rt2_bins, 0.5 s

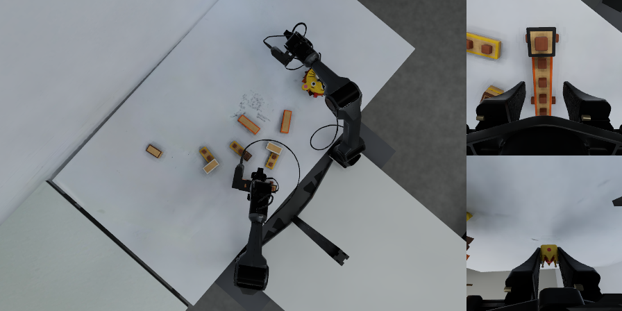R 417 -507 46, 4 -48 -87, 100 2 3, 30. L 179 48 79, 0 1 -100, -51 86 1, 56. Camera 284 52 1340, 3 -3 -100, -75 -66 0

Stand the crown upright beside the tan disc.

0 127 128 119 128 130 127 255 128 128 128 128 128 128 110
